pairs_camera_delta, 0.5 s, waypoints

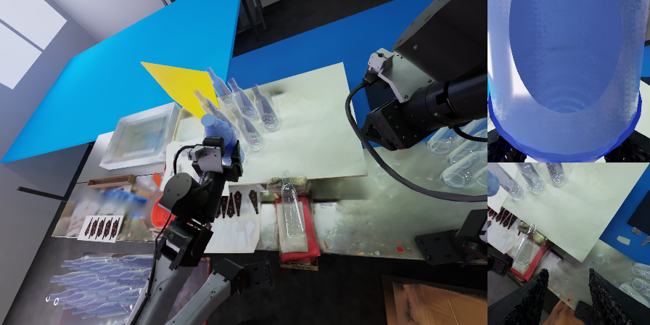R 244 -65 353, -2 7 100, 85 -53 5, 48. L -49 -47 501, 20 -83 51, 97 10 -22, 67. Camera 702, -39 -42 -82

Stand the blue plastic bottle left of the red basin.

R: position x=+3 y=+1 z=-4 rotation rx=+0.4 ry=-0.3 rz=+0.4 grip=+1 | L: position x=-174 y=+70 z=+55 rotation rx=-17.4 ry=+1.1 rz=-29.4 grip=-41
